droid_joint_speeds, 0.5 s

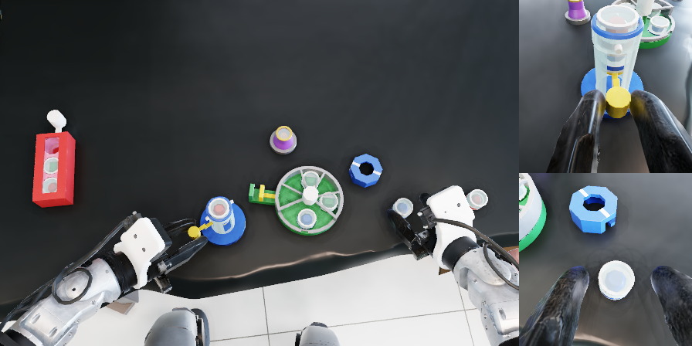R joints -9 -58 27 11 44 9 19, 310 -214 35, 70 40 -59, 50 -87 0, 43. L joints 6 49 -29 -7 -29 -4 -20, 236 101 54, 60 -68 -43, -75 -66 0, 16. Camera 91 -8 723, 35 3 -94, 9 -100 0

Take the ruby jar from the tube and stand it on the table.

[-0.36, 0.00, 0.25, -0.82, 0.01, 0.66, -0.19, 0.37, -0.01, 0.01, 0.00, -0.02, 0.01, 0.02, 0.01, 1.00]
